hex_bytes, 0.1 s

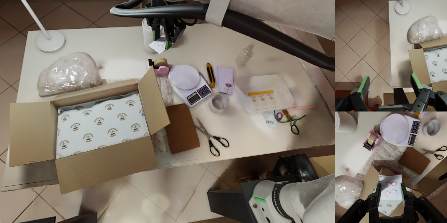R 21 467 444, -1 100 -8, 74 -5 -67, 48. L -587 397 152, -8 87 48, 99 0 17, 91. Camera 809, 7 92 39, 100 -8 0

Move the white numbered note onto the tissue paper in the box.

75E7E08127F77F87C5E81800800800800800800004
